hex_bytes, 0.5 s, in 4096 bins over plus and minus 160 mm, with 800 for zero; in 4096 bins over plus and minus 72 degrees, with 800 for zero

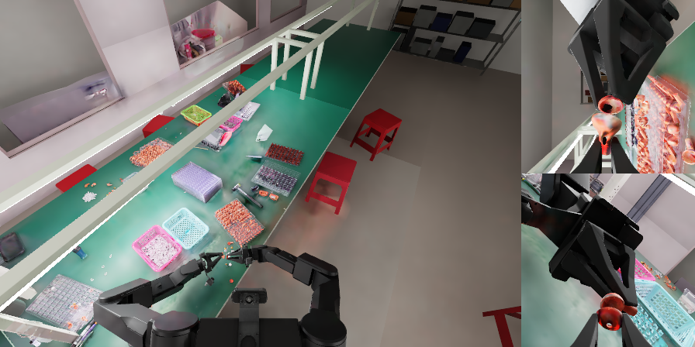R -137 1118 454, -99 -7 -13, -6 -63 78, 15. L -179 1113 459, 87 -1 49, -1 100 3, 6. Camera 1215, 1 75 66, 100 -1 0

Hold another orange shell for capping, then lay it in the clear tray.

801803844800800800E277FF8067FE800800800FFF
